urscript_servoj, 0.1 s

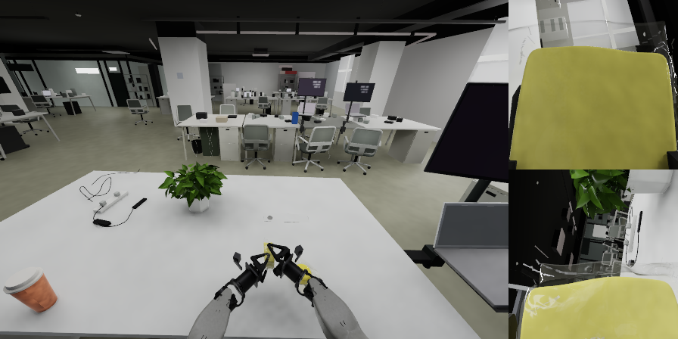R joints -11 -14 23 76 -95 -27 21, 665 -13 168, 67 73 12, 17 1 -99, 90. L joints 8 14 -24 -79 93 25 21, 633 -2 159, 67 -74 12, -17 1 98, 66. Torso joints -237. Base. Camera 147 59 821, 89 0 -45, 0 -100 1
servoj([-0.1988, -0.2440, 0.4047, 1.3187, -1.6524, -0.4683, 0.3650]) # right
rq_move(1) # right
servoj([0.1316, 0.2386, -0.4103, -1.3796, 1.6218, 0.4445, 0.3663]) # left
rq_move(68) # left
set_torso([-0.237])
set_base([0.000, 0.000, 0.0000])

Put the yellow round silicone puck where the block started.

servoj([-0.1857, -0.2542, 0.4033, 1.3427, -1.6524, -0.4682, 0.3651]) # right
rq_move(0) # right
servoj([0.1312, 0.2385, -0.4103, -1.3796, 1.6218, 0.4449, 0.3732]) # left
rq_move(184) # left
set_base([0.000, 0.000, 0.0004])
